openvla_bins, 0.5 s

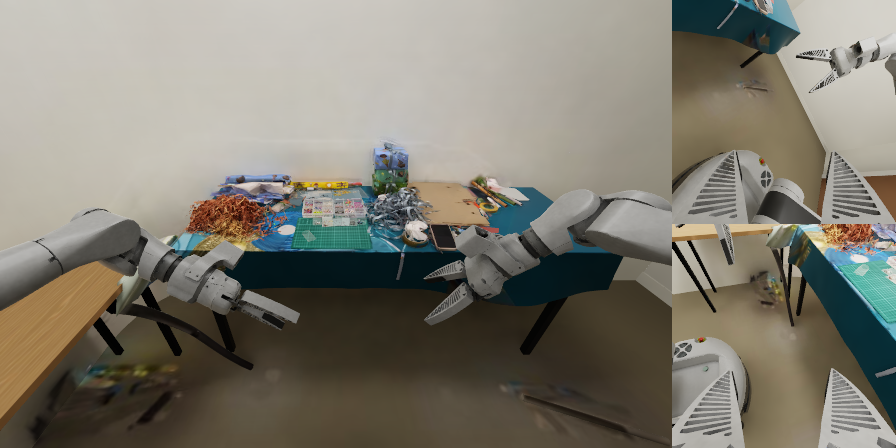R 227 180 656, -59 57 57, 26 -53 81, 119. L -106 206 576, 87 47 16, 38 -42 -82, 119. Base. Camera 622, 0 -84 -54

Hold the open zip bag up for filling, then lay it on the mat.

127 128 127 128 127 128 253 128 128 128 128 128 128 252 138 126 130
